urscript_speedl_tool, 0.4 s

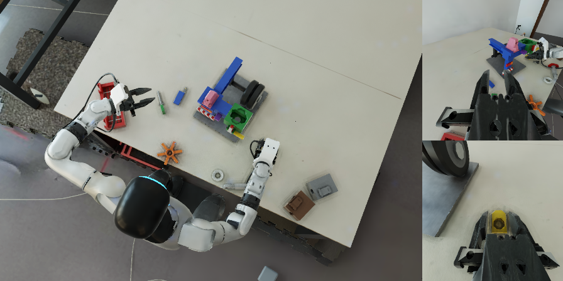R 215 1382 318, 29 51 81, 94 1 -34, 43. L -197 1180 432, 90 21 39, 40 0 -92, 29. Camera 1398, 0 97 23, 100 0 0

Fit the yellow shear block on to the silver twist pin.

speedl(in_tool([0.000, -0.001, 0.000, 0.00, 0.00, 0.02]), a=5) # right
rq_move(255) # right
speedl(in_tool([0.000, 0.000, 0.000, 0.00, 0.00, 0.00]), a=5) # left
rq_move(165) # left
